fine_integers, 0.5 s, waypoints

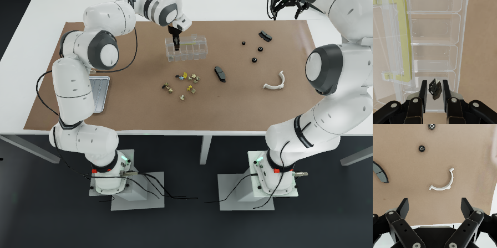R 520 -410 337, -6 -6 -100, -3 -100 6, 87. L 620 80 83, 0 0 -100, -99 -11 0, 24. Camera -302 3 987, 43 2 -90, 1 -100 -2
51979,-40970,33706,30802,-538,-980,8693,61977,8040,8276,-23357,21005,-16,2406

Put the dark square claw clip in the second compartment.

51977,-40968,33709,30802,-536,-979,8760,62010,8035,6590,-23364,21003,-24,1
